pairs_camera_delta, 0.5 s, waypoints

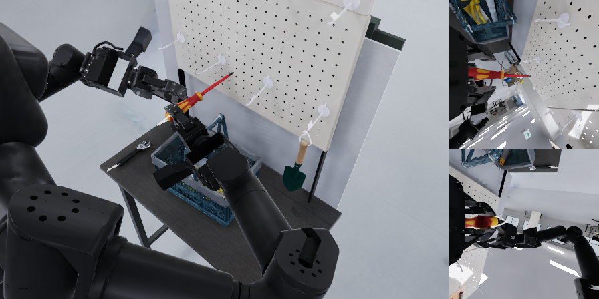R -123 -89 877, -56 -62 54, -21 -53 -82, 31. L -103 -130 886, 94 33 5, 10 -14 -98, 59. Camera 1013, 0 -66 -75

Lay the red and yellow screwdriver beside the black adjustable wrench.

R: position x=+0 y=+0 z=+0 rotation rx=+0.0 ry=+0.0 rz=+0.1 grip=-31 | L: position x=+24 y=+8 z=+0 rotation rx=-0.1 ry=+0.1 rz=+0.0 grip=+1
